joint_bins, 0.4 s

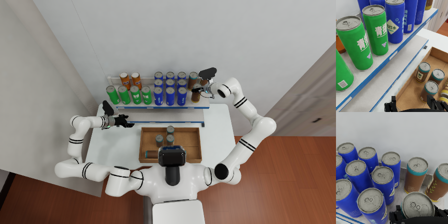R joints 85 40 -138 -76 103 68 22, 516 -188 464, 60 20 -77, 31 -95 0, 57. L joints -19 -59 69 98 77 89 -151, 368 244 365, 40 -53 -75, -81 -59 -1, 61. Camera -150 29 1319, 51 -2 -86, -5 -100 0

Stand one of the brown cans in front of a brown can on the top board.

133 145 124 152 122 127 121 62 135 126 125 117 122 136 150 255
